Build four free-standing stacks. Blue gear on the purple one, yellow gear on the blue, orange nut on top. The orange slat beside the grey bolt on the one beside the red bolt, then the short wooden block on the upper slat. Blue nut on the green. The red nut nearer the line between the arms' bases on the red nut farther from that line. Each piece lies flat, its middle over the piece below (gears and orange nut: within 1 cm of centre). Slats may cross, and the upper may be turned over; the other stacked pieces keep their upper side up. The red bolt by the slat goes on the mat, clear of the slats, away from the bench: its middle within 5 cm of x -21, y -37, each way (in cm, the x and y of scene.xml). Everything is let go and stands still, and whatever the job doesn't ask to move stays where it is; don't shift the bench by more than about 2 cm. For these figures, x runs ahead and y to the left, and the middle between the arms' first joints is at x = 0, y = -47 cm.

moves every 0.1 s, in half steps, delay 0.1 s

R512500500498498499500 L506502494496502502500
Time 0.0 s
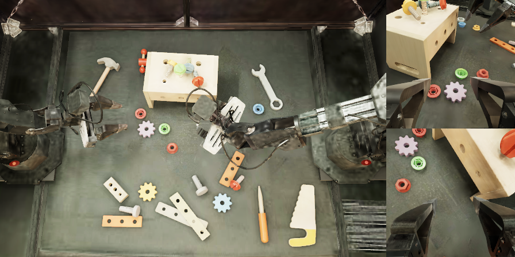C573 R504712321452575546553483583055 L451708321588542524470509595055

R524500498496496495500 L511504490493502503500
R549496499490492489500 L525506478486506508500
R570490500485488486500 L540504468479508511500
R555490502486494492500 L534500474486508508500
R557490506484494488500 L537502469484506511500
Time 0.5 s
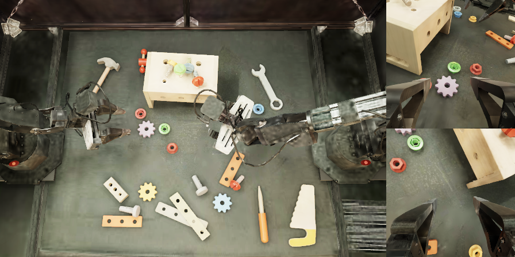C573 R515713321457582537544483588055 L454712316584552516471518594055

R568494508481488481500 L545506460478506517500
R558492509483492485500 L541504464482506515500
R560494517481492481500 L539506465482504517500
R570498519479486476500 L542510462479502523500
R552496518484492484500 L535504470487502518500
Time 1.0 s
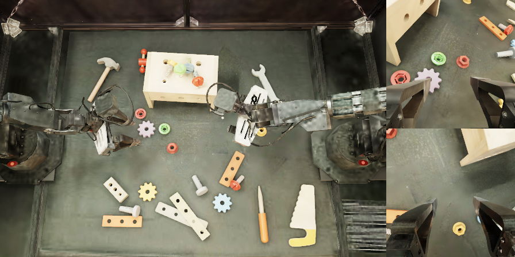C573 R529713324469592522531487594055 L461716309574567505467529590055

R544498520483496485500 L535504472488498521500
R546502521484490481500 L538510472486494527500
R551506535485488479500 L542512469486488531500
R549504539484490481500 L543510472489482533500
R541508536485490482500 L541506483498478531500
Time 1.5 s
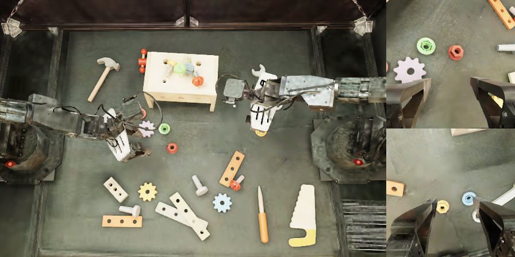C573 R540715329482598511520492598055 L466721304557582503453529583055

R535514535487492483500 L541504490504476528500
R524520531490492485500 L542498497512472523500
R515524525491494488500 L543492502514470520500
R509522520493494491500 L544484505520468514500
R506520518495496492500 L543480510523466509500
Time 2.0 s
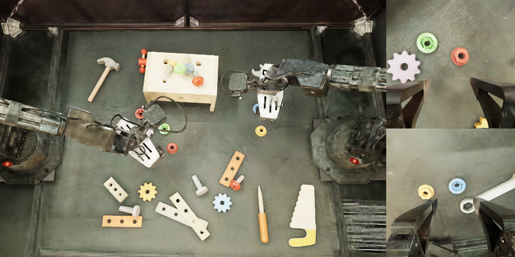C573 R547721335495600503512497599055 L473724304535592520428512569055

R499510513 L535478505515480502500
R495504509 L530474504514484499500
R491500507 L531472507514482497500
R491500507499500502500 L530472504515482495500
R491500507 L525476501510488495500
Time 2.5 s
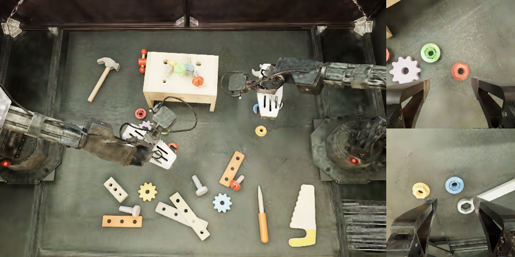C573 R548723336498600502510498599055 L478723306526589537417502556055

R491500507 L523474500510488495500
R491500507499500502500 L525470501511488493500
R491502507 L525470501511486493500
R491500507 L523472500510490492500
R491500507 L522472499509492493500
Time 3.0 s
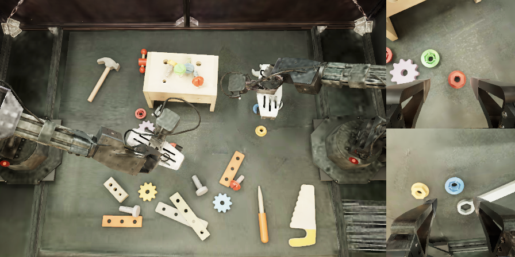C573 R548724336499600501510499600055 L481722306523586546411499546055

R491498507 L517474499504496493500
R492498505 L514476497501498494500
R492496505 L513478498501500494500
R492496505 L513478498501500494500
R492496505 L511478497501502494500
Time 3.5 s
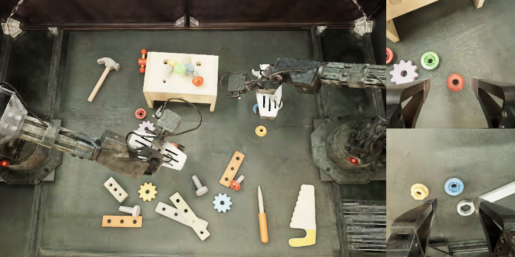C573 R548724336498600501510499599055 L481722307522585548411498545055

R493498503 L512478496501502494500
L509480496
L507484497
L504486500
L503492499
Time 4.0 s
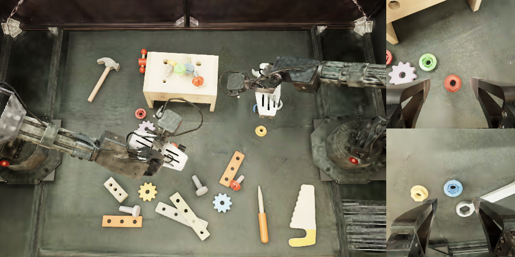C573 R547724337498600501510499599055 L482719306524584548411500545055

hold
hold
hold
R501508498499500497500 L498514499
R502516497 L495530497500498500500
R502524497 L489552498
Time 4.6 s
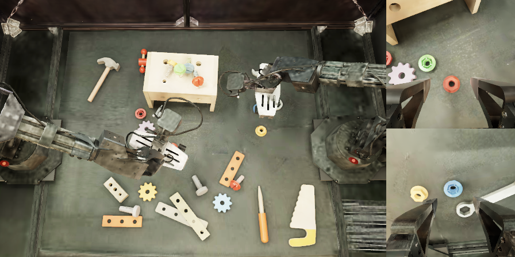C573 R547725337498600501510499599055 L483719306526584548410502545055

R503528495 L484568500
R508526491 L483560501500500507500
R511526490 L487554502500500507500
R513524489 L486552503500500507500
R513524489 L486550503501500505500
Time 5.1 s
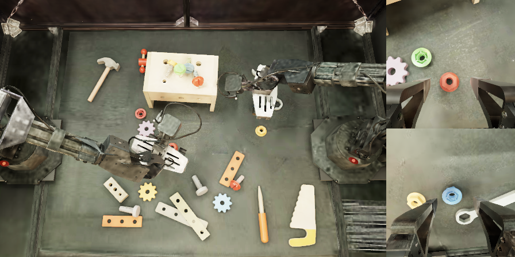C573 R546729337497600501510499599055 L483728305526584548410503544055

R513522489 L485542505501500505500
R512518488 L486538503501500505500
R512518488 L486538503500500507500
R512518488 L485538502500500507500
R513516489 L485534505501500505500
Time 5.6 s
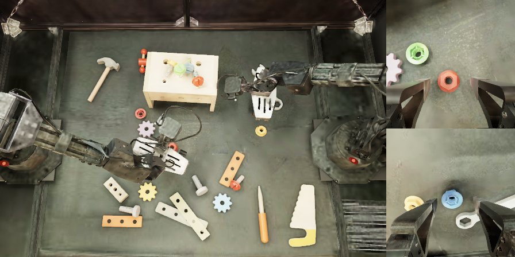C573 R546732337497600501510499599055 L483732305527584547410503544055

R511514490 L488528504501500505500
R507510492 L491526504500500507500
R507508492 L490524505502500508500
R508506491 L491520504
R507504492 L492516505
